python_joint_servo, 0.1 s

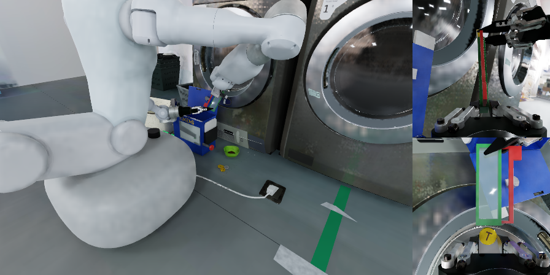R joints 21 22 -87 121 -81 -18 -19, 511 -104 429, 76 52 -38, -37 84 40, 28. L joints 39 -56 39 -77 -57 -36 22, 457 -66 310, 54 -83 13, -83 -49 26, 13. Camera -395 -740 728, 67 56 -49, 64 -77 0
right.servo_j([0.374, 0.389, -1.516, 2.115, -1.412, -0.318, -0.326])
right.gripper.move(0.028)
left.servo_j([0.685, -0.970, 0.680, -1.336, -0.991, -0.631, 0.377])
left.gripper.move(0.013)

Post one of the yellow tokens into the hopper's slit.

right.servo_j([0.278, 0.426, -1.552, 2.111, -1.528, -0.510, -0.379])
right.gripper.move(0.022)
left.gripper.move(0.000)
